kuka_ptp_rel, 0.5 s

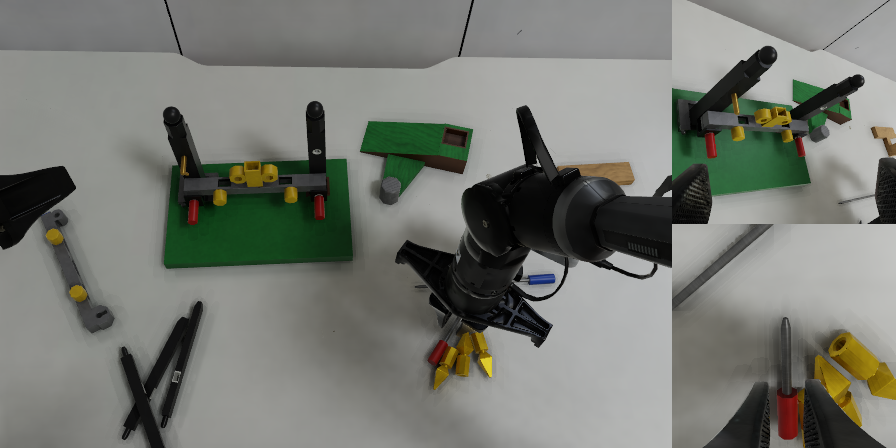R joints 30 107 -52 4 42 60, 239 -145 41, -9 4 -100, -56 -83 1, 14. L joints 28 62 -25 -81 58 66, 275 237 251, 72 -55 -44, -16 -73 66, 69. Camera 11 -14 700, 47 0 -89, 1 -100 0

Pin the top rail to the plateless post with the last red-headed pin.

R: PTP_REL {A1 0.26, A2 2.35, A3 0.97, A4 0.32, A5 -3.33, A6 -0.16}
R: GRIP(12.6)
L: GRIP(69.7)
